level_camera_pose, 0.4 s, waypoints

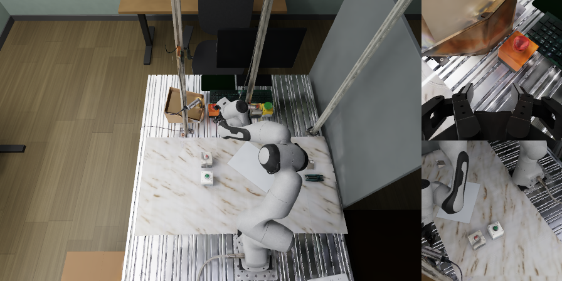R 48 1431 900, -34 87 35, 73 0 69, 55. Camera 1575, 0 89 46, 100 0 0
R512858475466587535573500569055

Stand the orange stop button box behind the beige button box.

R509861501468587538577500564055
